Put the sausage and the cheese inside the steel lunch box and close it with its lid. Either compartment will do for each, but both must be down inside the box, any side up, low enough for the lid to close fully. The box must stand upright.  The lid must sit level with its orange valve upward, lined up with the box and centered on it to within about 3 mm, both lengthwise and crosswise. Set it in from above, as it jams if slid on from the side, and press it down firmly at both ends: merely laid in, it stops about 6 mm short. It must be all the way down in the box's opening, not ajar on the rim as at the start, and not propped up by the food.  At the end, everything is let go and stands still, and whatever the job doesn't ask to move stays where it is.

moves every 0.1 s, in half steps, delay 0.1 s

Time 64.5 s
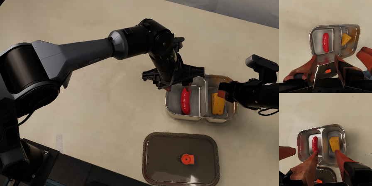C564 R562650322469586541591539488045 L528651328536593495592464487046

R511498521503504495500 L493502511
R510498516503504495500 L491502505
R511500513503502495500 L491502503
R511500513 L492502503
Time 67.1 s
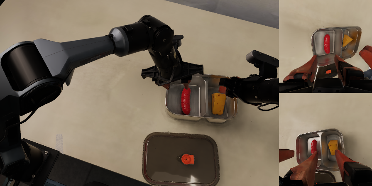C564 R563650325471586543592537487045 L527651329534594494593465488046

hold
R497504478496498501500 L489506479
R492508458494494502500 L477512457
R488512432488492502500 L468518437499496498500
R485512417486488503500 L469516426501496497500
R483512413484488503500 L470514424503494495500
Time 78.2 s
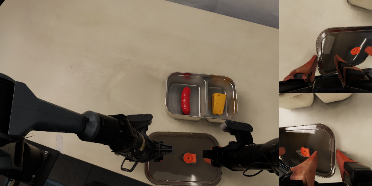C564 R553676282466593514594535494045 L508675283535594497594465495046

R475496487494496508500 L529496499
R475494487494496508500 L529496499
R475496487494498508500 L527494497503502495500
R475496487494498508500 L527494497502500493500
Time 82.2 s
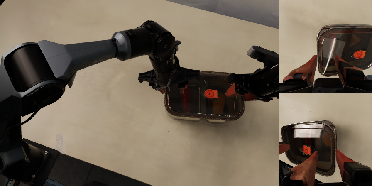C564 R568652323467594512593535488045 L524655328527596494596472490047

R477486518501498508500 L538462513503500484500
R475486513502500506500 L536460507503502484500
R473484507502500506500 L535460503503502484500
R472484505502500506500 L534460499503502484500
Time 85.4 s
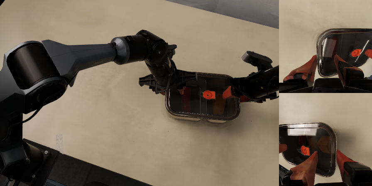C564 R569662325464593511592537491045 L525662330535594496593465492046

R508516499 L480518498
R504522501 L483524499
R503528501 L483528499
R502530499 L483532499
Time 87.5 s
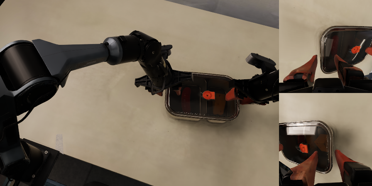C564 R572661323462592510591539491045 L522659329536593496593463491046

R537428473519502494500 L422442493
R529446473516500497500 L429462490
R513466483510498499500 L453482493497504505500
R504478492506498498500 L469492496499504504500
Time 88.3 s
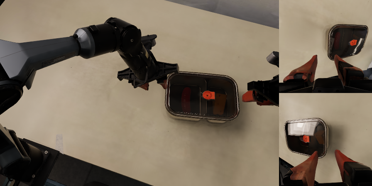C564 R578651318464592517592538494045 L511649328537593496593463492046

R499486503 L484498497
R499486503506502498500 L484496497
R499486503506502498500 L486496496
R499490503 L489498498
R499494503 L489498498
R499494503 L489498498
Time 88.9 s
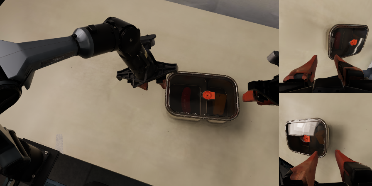C564 R578650318464592518593538494045 L510649328537593496593463492046

R499494504 L491498497
R499494504 L491500497
R499494504 L491500497
R499494504 L491500497
R499496504 L491500497
R499496504 L491500497
R499496504 L491498497
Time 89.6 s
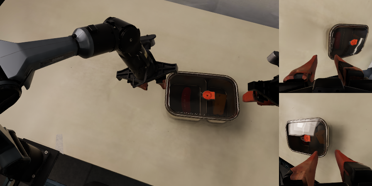C564 R578649318464592518593537494045 L510649328536593496593463492046

R499496504 L494498500
R499496504 L496500501
R499498504
hold
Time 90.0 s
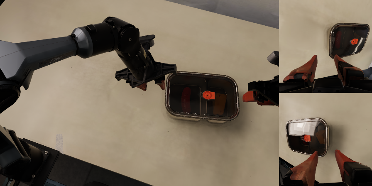C564 R578649318464592518593537494045 L510648328536593495593464492046

hold
hold
hold
hold
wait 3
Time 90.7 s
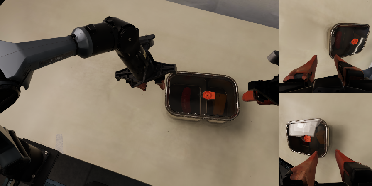C564 R578649318464591519593537494045 L509649328536593495593464491046

hold
hold
hold
hold
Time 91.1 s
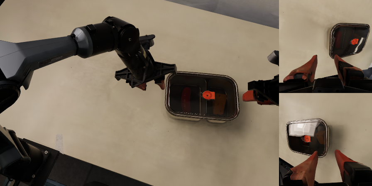C564 R578649318464591519593537494045 L509649328536593495593464491046

hold
hold
hold
hold
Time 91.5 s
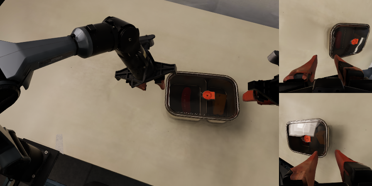C564 R578649318464591519593537494045 L509649328536593495593464491046

done
